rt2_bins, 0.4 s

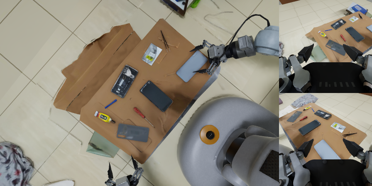R 386 -222 118, 58 52 -62, 65 -76 -3, 92. L 417 296 165, 62 -44 -65, -58 -81 -1, 92. Camera 476 66 966, 3 -5 -100, -83 -55 0

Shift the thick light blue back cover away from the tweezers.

0 121 122 112 106 151 172 0 128 131 127 129 133 123 0
